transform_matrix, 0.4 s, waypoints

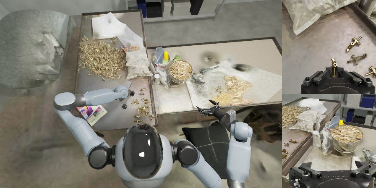R 305 -441 260, 75 33 -58, 41 -91 1, 103. L 504 65 55, 36 -21 -91, -51 -86 -1, 13. Camera 17 -1 1219, 37 -1 -93, -5 -100 -1
right matrix: 0.526 0.408 0.746 0.305 0.242 -0.913 0.329 -0.441 0.815 0.008 -0.579 0.260; gripper: 0.103
left matrix: 0.778 -0.511 0.365 0.504 -0.467 -0.860 -0.206 0.065 0.419 -0.010 -0.908 0.055; gripper: 0.013

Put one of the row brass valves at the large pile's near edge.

left matrix: 0.753 -0.551 0.359 0.584 -0.502 -0.834 -0.228 0.126 0.425 -0.009 -0.905 0.080; gripper: 0.000
